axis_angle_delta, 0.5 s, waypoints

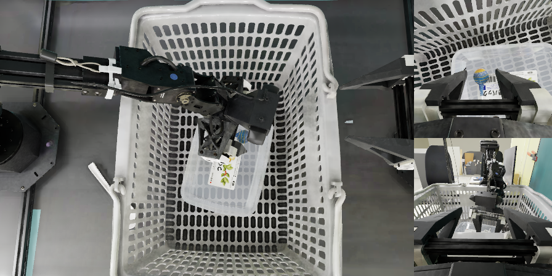R -4 -187 312, -1 100 9, 100 1 2, 66. L 8 -48 111, -14 -48 -87, -96 27 0, 49. Camera -163 -14 793, 24 6 -97, 3 -100 -5

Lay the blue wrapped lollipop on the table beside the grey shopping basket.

right position: 0.0 0.0 0.0; rotation: -0.60 -0.67 0.44 0.1
left position: 0.1 0.3 -1.5; rotation: 0.98 0.11 0.18 0.2; gripper: 4.9
